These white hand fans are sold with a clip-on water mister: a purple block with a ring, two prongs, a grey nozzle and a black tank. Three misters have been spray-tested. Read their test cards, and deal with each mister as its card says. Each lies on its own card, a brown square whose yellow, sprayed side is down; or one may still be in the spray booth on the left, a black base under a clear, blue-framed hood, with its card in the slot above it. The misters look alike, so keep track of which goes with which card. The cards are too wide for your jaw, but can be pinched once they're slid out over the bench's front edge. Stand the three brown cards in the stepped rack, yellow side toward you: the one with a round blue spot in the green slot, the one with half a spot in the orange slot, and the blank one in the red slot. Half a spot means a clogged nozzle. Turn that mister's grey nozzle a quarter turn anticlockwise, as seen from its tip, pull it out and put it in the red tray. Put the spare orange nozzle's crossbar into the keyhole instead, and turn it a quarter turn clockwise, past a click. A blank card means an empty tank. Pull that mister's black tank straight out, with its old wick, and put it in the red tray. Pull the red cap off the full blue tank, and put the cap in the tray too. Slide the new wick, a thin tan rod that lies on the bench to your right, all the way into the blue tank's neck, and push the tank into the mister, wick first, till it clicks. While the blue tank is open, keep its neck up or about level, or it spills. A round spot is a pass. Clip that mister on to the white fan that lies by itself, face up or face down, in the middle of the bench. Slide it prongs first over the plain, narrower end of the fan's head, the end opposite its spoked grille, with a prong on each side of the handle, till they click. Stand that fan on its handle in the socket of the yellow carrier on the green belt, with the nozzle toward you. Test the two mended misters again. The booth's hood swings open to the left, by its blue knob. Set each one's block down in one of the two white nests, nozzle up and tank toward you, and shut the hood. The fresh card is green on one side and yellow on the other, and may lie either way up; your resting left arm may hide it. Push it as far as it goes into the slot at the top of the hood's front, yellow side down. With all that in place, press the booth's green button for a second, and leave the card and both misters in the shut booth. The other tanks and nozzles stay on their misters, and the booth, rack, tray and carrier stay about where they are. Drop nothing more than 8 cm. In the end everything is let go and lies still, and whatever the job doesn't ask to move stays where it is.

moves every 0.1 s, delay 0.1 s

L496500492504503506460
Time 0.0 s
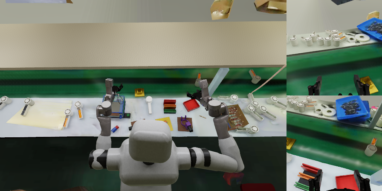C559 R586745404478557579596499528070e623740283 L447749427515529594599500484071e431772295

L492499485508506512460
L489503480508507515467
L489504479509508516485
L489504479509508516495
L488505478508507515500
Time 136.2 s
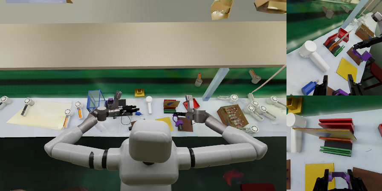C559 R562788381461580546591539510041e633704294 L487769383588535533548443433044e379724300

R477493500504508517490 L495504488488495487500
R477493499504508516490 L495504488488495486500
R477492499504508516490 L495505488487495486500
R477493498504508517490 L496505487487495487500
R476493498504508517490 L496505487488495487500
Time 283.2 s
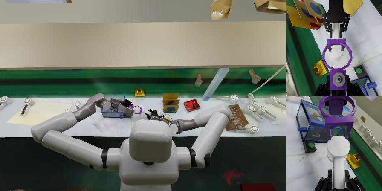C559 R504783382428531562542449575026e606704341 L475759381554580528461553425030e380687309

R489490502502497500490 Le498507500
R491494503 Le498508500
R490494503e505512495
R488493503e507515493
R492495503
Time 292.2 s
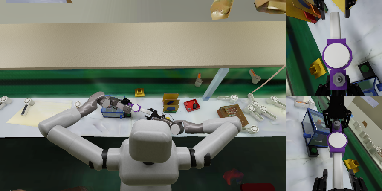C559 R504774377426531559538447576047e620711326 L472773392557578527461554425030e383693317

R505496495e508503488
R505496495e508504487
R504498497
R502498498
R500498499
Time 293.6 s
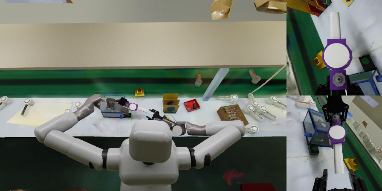C559 R507773375426531559538447576047e623711321 L465770393554576537466559427030e379694309

L468488500511491501490
L471490500510492500490
L472490499509492500490
L469488500510491501490
L472489500509492501490
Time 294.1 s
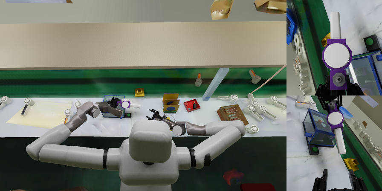C559 R507773375426531559538447576047e623711321 L450764394546568557475572435030e374700291

L472490500510492501490
L468489500511491501490
L471491499509492500490
L471491499509492500490
L468489500510491501490
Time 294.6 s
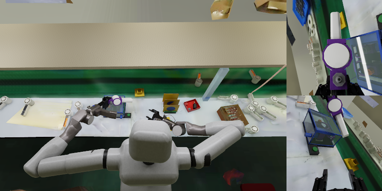C559 R507773375426531559538447576047e623711321 L435757395536556575483583447030e374707274

L471492500509492501490
L472491500509492501490e508516476
L468490499510491501490e510518475
L472489500510492500490
L471490500510492501490
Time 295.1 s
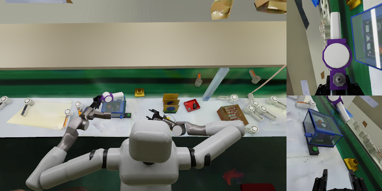C559 R507773375426531559538447576047e623711321 L420751396523541588488591461030e377714261

L467489501511490501490
L472494500508491501490
L480496500509491501490
L482494502513489502490
L494499502512494500490
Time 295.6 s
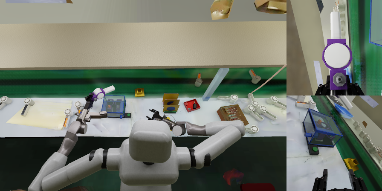C559 R507773375426531559538447576047e623711321 L406745397507522597492597479030e380716256

L508504503510500498490
L520509505508504496490
L531512507507507495490
L521509505504505497490e495503516
L521510504502504499490e496502517
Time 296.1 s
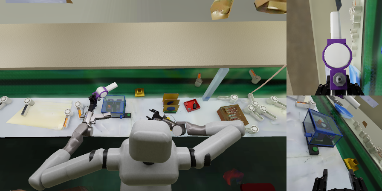C559 R507773375426531559538447576047e623711321 L413747399510504599499600496030e377717264

L528510504504504498490
L536512505505506497490
L523508504503505498490
L522506505503504499490
L529508506505505498490
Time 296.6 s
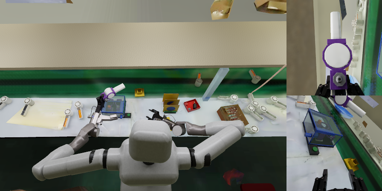C559 R507773375426531559538447576047e623711321 L426751401518498598503600502030e376721273

L535511506505505496490
L521506505504503497490
L521505505504504497490
L528507507506505497490
L528508506505505496490
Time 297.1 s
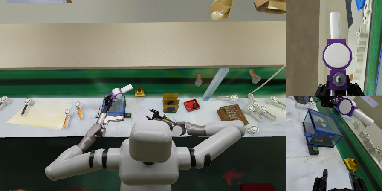C559 R507773375426531559538447576047e623711321 L440755403526488596509599510030e383737275

L527508509502504502490
L530508511500503508490
L529505512498502513490
L525503513496501517490
L521497514496501518490
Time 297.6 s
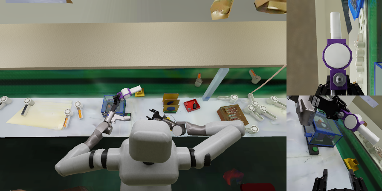C559 R507773375426531559538447576047e623711321 L455759408532493594496600509030e388746281

L518495514496502518490
L516494514497502518490
L515494514497501518490
L516494514497501518490
L517494514497502518490
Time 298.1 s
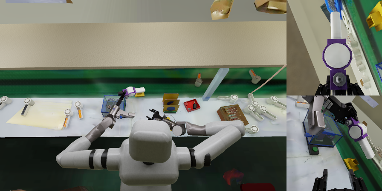C559 R507773375426531559538447576047e623711321 L464760415533514593460591501030e388744293

L518494514496502518490
L517494515496501518490
L517492515497502518490
L517494516497502518490
L515495517497501518490
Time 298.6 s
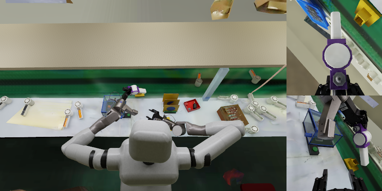C559 R507773375426531559538447576047e623711321 L471759421528531591433574496030e392744306

L516495516497501518490
L516494516497501518490
L516495516496501518490
L516495516496501518490
L516495517497501518490
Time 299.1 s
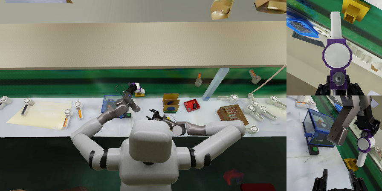C559 R507773375426531559538447576047e623711321 L479759428517545587412547492030e402743323

L516495517496501518490
L515496516496501519490e526482534
L515495516497501518490e526480532
L513497514497501516490
L509498510497501511490
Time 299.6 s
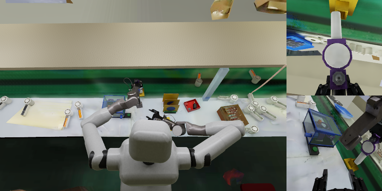C559 R507773375426531559538447576047e623711321 L487757436501555584401513492030e416736339

L505501509499500507490
L501503510500499505490
L501504508499500504490
L500503507499500503490
L501503507500500503490
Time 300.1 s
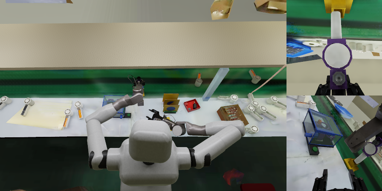C559 R507773375425531559538447576047e623711321 L489758440497556582400505493030e422733343

L501504507500500503490
L500503506500500503490e504491506
L499502504e502492505
L498500503
L498500501
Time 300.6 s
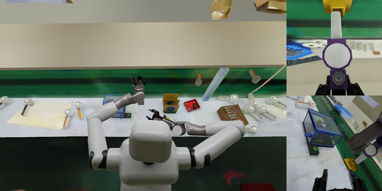C559 R507773375425531559538447576047e623711321 L490759442495557582400501494030e424731345

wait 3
L497502501
L496504502499499500490
L494506503
L494506503499499499490
L496506502
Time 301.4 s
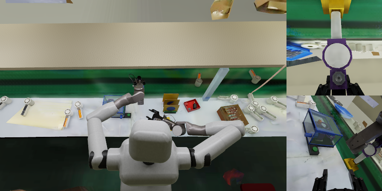C559 R507773375425531559538447576047e623711321 L489761442495557582400501493030e423731345

L496507501
L497507501
L497507501498500500490
L497507503497500500490e500493503
L498505505496499500490e501491505
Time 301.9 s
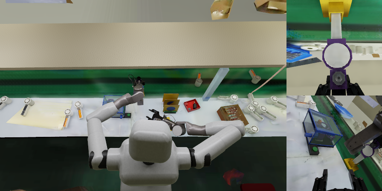C559 R507773375425531559538447576047e623711321 L489764443496560580400502493030e423731345

L497503507497499500490
L498503507497500500490
L498505506496500500490
L499504507496500499490
L499502505
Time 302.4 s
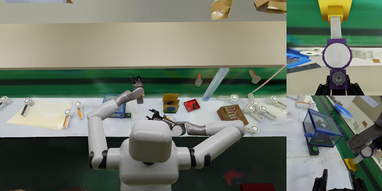C559 R507773375425531559538447576047e623711321 L488766446496565576400502493030e425728347

L498500502
hold
hold
L499503503499500500490
L499506505497500500490
L499505504
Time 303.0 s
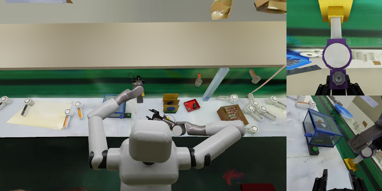C559 R507773375425531559538447576047e623711321 L488768447496567574400502493030e426728347

L499504504498499500490
L499505504498499500490
L500505505497500499490
L500504503
L499502502
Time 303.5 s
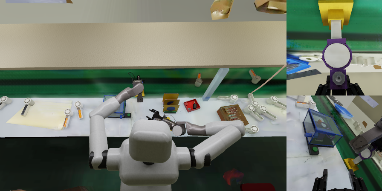C559 R507773375425531559538447576047e623711321 L488770449496570571400502492030e428727348

L500503500
L500503500e498495501
L500503500e498495501
L498501501
L498501501
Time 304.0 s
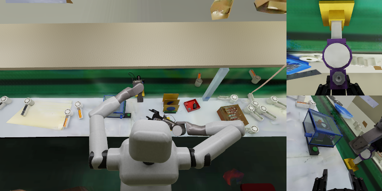C559 R507773375425531559538447576047e623711321 L488770449496570571400502493030e428726349

L498501501
L498501500
hold
hold
hold
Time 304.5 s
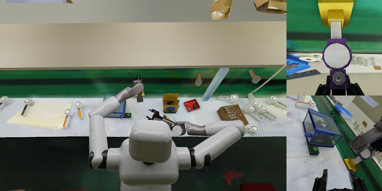C559 R507773375425531559538447576047e623711321 L488770449496570571400502492030e428725349

L500501500500500501517
L500501500500500501517
L500501500500500500515
hold
hold
hold
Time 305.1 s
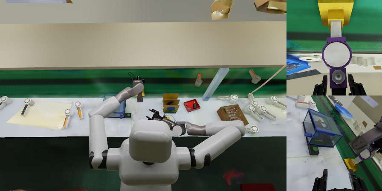C559 R507773375425531559538447576047e623711321 L488770449496570571400502492046e428725349

hold
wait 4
R507505503501497493479 L501492487
R514510505502494486479 L502484475
R512506506503497490487 L505486481
R511505507503497490500 L505486481
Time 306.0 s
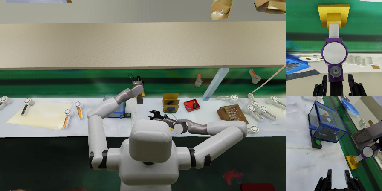C559 R510775376426538556528442577028e624708320 L488767443495570571400501492046e425726348

R514511506502494486500 L503483473
R512506507502496490500e505497492 L504485479e487487499
R514507508503496488500e504498493 L503493492e492484502
R516511506502494484500 L499496500
R518510509503493483500
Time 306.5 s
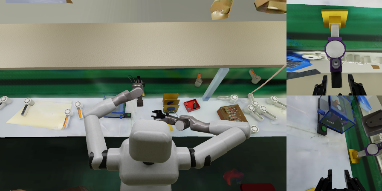C559 R516780377432553550507436577027e626705317 L488762436496570571400502492046e420722347

R519510510504493483500
R519512509504493483500 Le497486503
R518511508503493483500 Le497483503
R518511509503493482500 L498497501
R518511509503492482500e496497507
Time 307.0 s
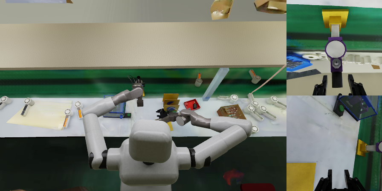C559 R526787381445571544476436573027e625701319 L488762435496570571400502492046e419718348

R517511508503493483500e496500506
R514509507503495487500 Le499487502
R509507504502495490500 Le498484503
R507508504501497493500 L498497502
R505508503501498495500
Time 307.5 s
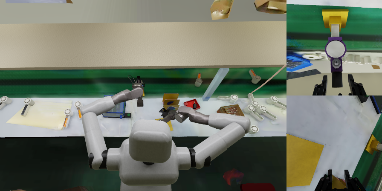C559 R533791383459581542453442567027e623699323 L488762435496570571400502492046e419714349

R505509501500498495500
R504508501500499496500 Le500488502
R504507502501499496500e500507501 Le499485502
R504508501500499496500e500508500 L498498502
R503507500500499498500
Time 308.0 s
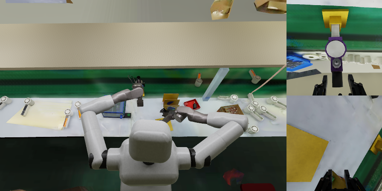C559 R535795384465584541446446564027e621699325 L489762435496570571400502492046e419711349

R502504501
R501502499 Le500494501
R500502499 Le500494501
hold
hold
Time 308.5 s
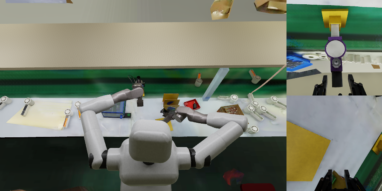C559 R536796385466584541445446564027e621701325 L488762435496570571400502492046e419709349

hold
R499514504
R499526508499499500500
R501528505
R501524502
R500515500
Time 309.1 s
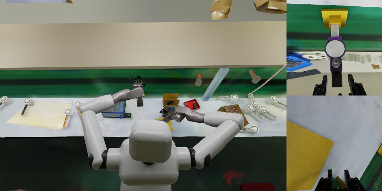C559 R535804387465584541445446564027e619703328 L488762435496570571400502492046e419709349

R500508498
R500504499
R500504499
R503503488
R506503477e511506486
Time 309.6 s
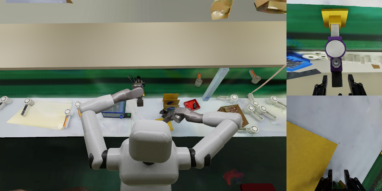C559 R535807387465584541444446563026e619705328 L488762435496570571400502492046e419709349

R508503471e514506482
R508503470
R507503472
R506503476
R506503480
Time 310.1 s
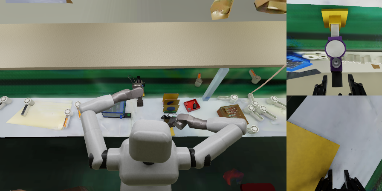C559 R538807374465584541444446563025e623707321 L488762435496570571400502492046e419709349

R504503487
R504503489e505506490
R504503489e506507489
R504503488
R503503489
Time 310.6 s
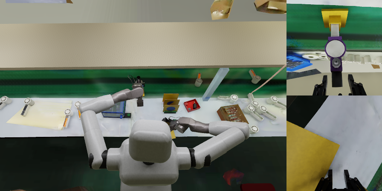C559 R539807370464584541444446563025e626708317 L488762435496570571400502492046e419709349

R504503490
R504503490
R504503490
R503503493
R502503496
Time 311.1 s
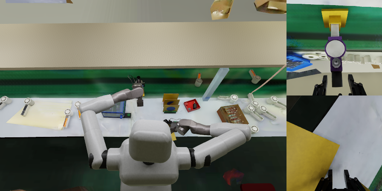C559 R539807367464584541444446563025e627708315 L488762435496570571400502492046e419709349

R502503497
R502503497
R502503497
R502503497
R502503497
R502503497
R502503497
R502503497
R502503497
R502503497
R502503497
R501502500
R501501502
R501483502
R501465501
R499464498506497505500
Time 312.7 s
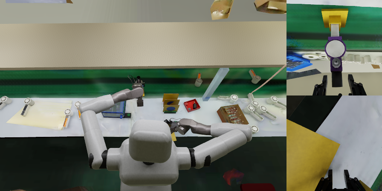C559 R540804365466586539444449565025e628707312 L488762435496570571400502492046e419709349

R501476492511495510500
R506491482510496512500
R507498478510496513500
R508501476510495513500
R509502475510495513500
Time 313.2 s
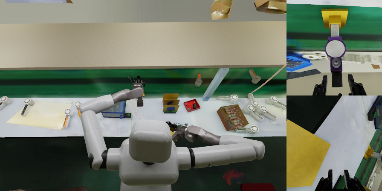C559 R540794358444566551451425544025e634705291 L488762435496570571400502492046e419709349

R510502476510496513500
R510503476509495513500
R510503476509495512500
R510503476510495512500
R510503475511494512500e499506518
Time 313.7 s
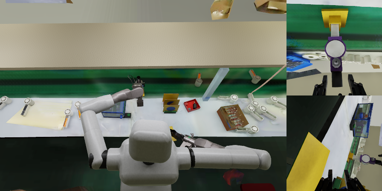C559 R543793347428541555467409525025e634705284 L488762435496570571400502492046e419709349

R511504475510494512500
R513504474509499513500
R513504474508504513500e494526519
R513505470507505513500e493533511
R516503469508507515500
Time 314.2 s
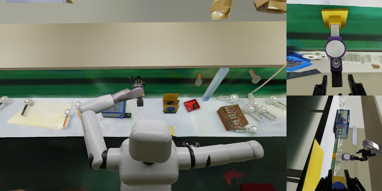C559 R549792336421511561490401504025e633712293 L488762435496570571400502492046e419709349

R515507467507506515500
R519507472508505513500
R517502482507506511500e493526404
R530510481506511509500e480530376
R544518480505515507500e449537338
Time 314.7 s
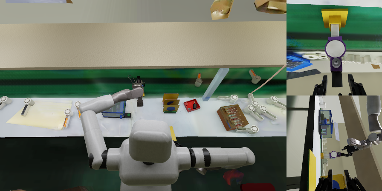C559 R547791327423485562513401493025e627729283 L488762435496570571400502492046e419709349

R555531487501521499500e449526349
R566535489498523493500e454512367
R572537486494521488500e462498390
R567533484493517487500e471489417
R555532489491516486500e480487445
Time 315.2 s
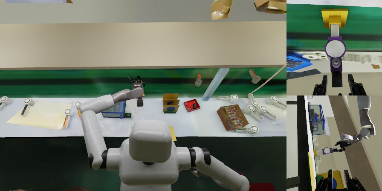C559 R551795327431478569518403487025e618738258 L488762435496570571400502492046e419709349

R530523498493513491500
R509512506497508496500
R506510508498506497500
R505508507498504497500
R505507506498503497500
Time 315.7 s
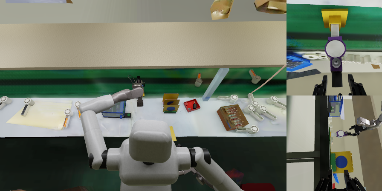C559 R563805325442494581505400496025e612736245 L488762435496570571400502492046e419709349

R504505506499503498500
R503504506500504498500
R504504506500504498500
R504504506499503498500
R503503505
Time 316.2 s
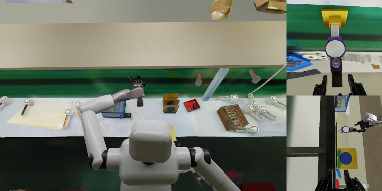C559 R564809327447500585500400500025e611736243 L488762435496570571400502492046e419709349

R502500503e494502495
R501499503e495502495
R502499503
R501499502
R501499502
